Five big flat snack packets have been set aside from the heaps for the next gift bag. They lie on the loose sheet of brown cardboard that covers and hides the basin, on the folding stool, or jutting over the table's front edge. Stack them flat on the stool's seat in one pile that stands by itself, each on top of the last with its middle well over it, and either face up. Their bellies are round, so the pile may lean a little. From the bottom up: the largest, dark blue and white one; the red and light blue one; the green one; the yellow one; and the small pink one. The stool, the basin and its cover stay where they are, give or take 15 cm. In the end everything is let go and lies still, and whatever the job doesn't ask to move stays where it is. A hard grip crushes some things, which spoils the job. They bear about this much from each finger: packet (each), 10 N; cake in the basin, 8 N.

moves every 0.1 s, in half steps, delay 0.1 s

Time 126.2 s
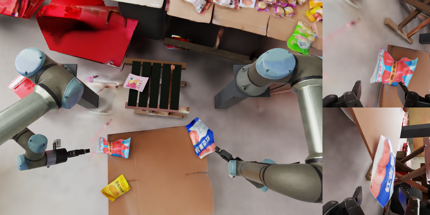C579 R580815248427532561475405520064 L394803244570570514569429513064

R482518506516492521500
R490512503509494513500
R494504503505498506500
hold
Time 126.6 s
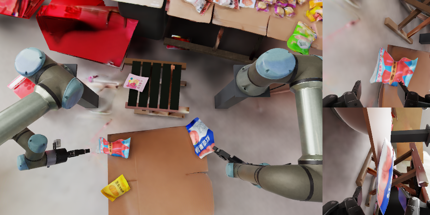C579 R577818248422520560484402512064 L394803244570570514569429513064

hold
hold
hold
R491500507507500507472
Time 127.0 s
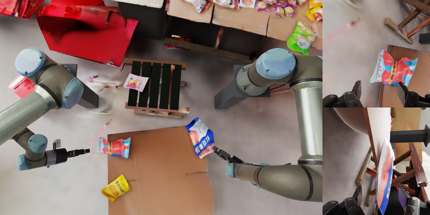C579 R577818249422520560484402512064 L394803244570570514569429513064

R481500516514500517472
R481500514512500517473
R481498514512500517490
R479498516514500519500
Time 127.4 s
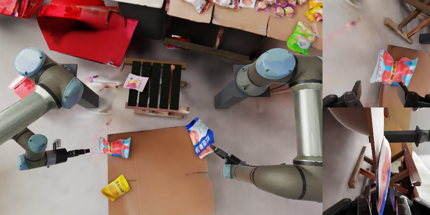C579 R574817251421509561493400505036 L394803244570570514569429513064

R481498514514500517500
R491500509507500507500
R496500502
R498500502500500500482
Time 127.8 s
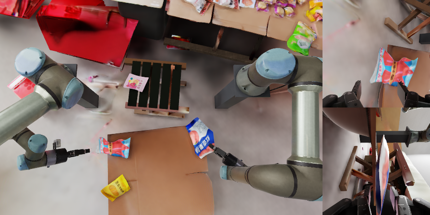C579 R572817253421500561500400500036 L394803244570570514569429513064

R498500500500500500482
R500500502500500500483
hold
hold
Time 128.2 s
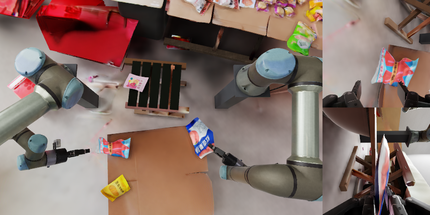C579 R572817253421500561500400500018 L394803244570570514569429513064

hold
hold
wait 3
R498486500502500504500
R498474500507500507500
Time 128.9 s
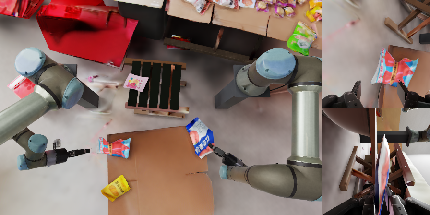C579 R572817253421499561501400499018 L394803244570570514569429513064

R498474500505500510500
R498474496505500508500
R496474500505500508500
R496470500505500508500
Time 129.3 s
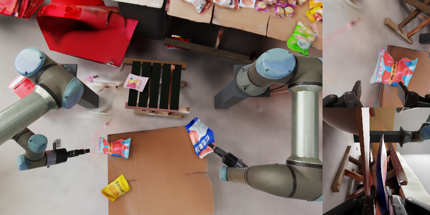C579 R571812254421492561506400494018 L394803244570570514569429513064

R496470498
R498468498
R498466498
R498466498500500502500
